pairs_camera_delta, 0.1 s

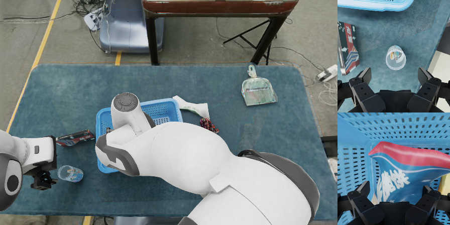R -188 102 850, -20 40 89, 96 -8 26, 85. L -384 185 660, 2 42 91, 26 87 -41, 80. Camera 853, -1 -41 -91

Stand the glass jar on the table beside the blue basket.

R: position x=+6 y=+0 z=-4 rotation rx=-0.5 ry=-3.6 rz=+1.2 grip=+1 | L: position x=+0 y=-2 z=+1 rotation rx=+0.2 ry=+0.0 rz=+0.1
